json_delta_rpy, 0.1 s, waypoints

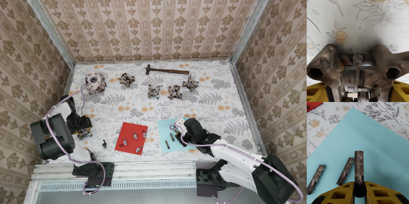R 196 -119 60, 43 46 -78, 73 -68 0, 9. L 199 407 41, -2 -1 -100, 46 -89 0, 53. Camera -152 -30 946, 52 6 -85, 7 -100 -3

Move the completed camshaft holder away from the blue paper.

{"right": {"position": {"x": -0.7, "y": -0.7, "z": -0.5}, "rotation": {"roll": -0.4, "pitch": 0.1, "yaw": -0.1}, "grip": 0.00}, "left": {"position": {"x": 1.1, "y": -2.0, "z": -3.2}, "rotation": {"roll": 0.7, "pitch": -1.9, "yaw": -0.8}, "grip": 0.14}}
